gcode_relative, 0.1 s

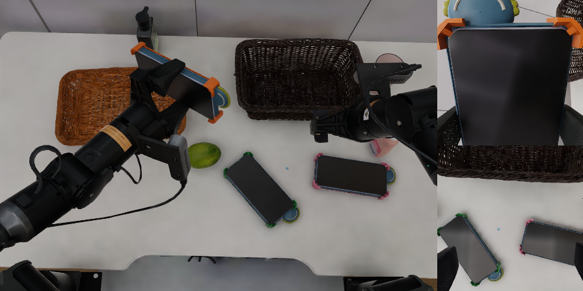R 296 -227 237, 31 13 -94, 12 -99 -9, 99. L 318 64 332, 78 -59 -19, -28 -6 -96, 79. Camera 3 1 907, 35 0 -94, 2 -100 1

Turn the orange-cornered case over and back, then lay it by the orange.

T1 G91 G1 X0.0 Y0.0 Z0.0 A0.0 B0.0 C0.0 S99.6
T2 G91 G1 X-0.3 Y1.3 Z-10.4 A1.4 B1.9 C0.0 S38.1
